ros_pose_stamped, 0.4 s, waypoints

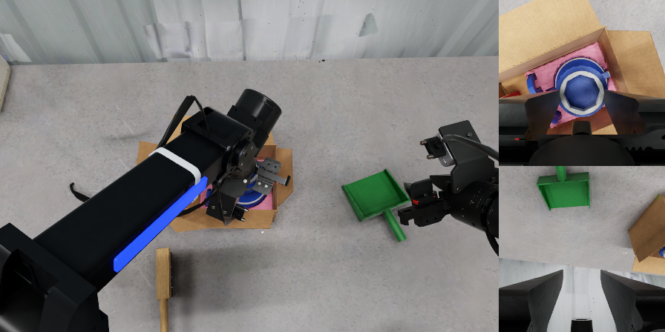R 281 -309 249, 56 9 -82, -16 99 1, 43. L 386 -52 130, 22 -13 -97, -51 -86 0, 54. Camera 139 -20 740, 38 -6 -92, -12 -99 1
right_pose: {position: {x: 0.2815, y: -0.3086, z: 0.2494}, orientation: {x: -0.074, y: 0.951, z: 0.026, w: 0.298}}
right_gripper: {position: 0.0427}
left_pose: {position: {x: 0.3861, y: -0.0520, z: 0.1304}, orientation: {x: 0.956, y: -0.261, z: 0.127, w: 0.035}}
left_gripper: {position: 0.0535}

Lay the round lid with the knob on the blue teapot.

right_pose: {position: {x: 0.2814, y: -0.3085, z: 0.2494}, orientation: {x: -0.074, y: 0.951, z: 0.027, w: 0.298}}
right_gripper: {position: 0.0435}
left_pose: {position: {x: 0.3885, y: -0.0525, z: 0.1030}, orientation: {x: 0.957, y: -0.261, z: 0.123, w: 0.036}}
left_gripper: {position: 0.0126}
